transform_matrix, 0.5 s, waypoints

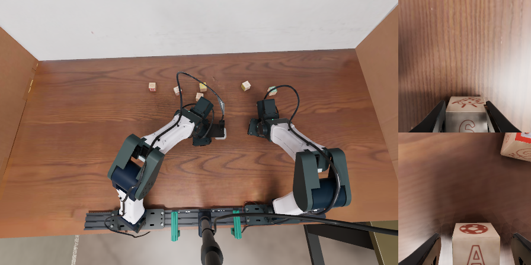R 343 -248 24, 33 -10 -94, -26 -96 1, 54. L 308 -26 31, 0 -36 -93, -100 1 0, 31. Camera 44 15 864, 33 -1 -94, -4 -100 -1
right matrix: 0.906 -0.264 0.332 0.343 -0.244 -0.965 -0.100 -0.248 0.347 0.010 -0.938 0.024; gripper: 0.054
left matrix: -0.010 -1.000 0.000 0.308 -0.934 0.009 -0.357 -0.026 0.357 -0.003 -0.934 0.031; gripper: 0.031

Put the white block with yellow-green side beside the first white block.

right matrix: 0.907 -0.261 0.331 0.343 -0.242 -0.965 -0.098 -0.248 0.345 0.008 -0.938 0.023; gripper: 0.051
left matrix: 0.005 -1.000 0.000 0.307 -0.938 -0.004 -0.347 -0.025 0.347 0.002 -0.938 0.028; gripper: 0.025
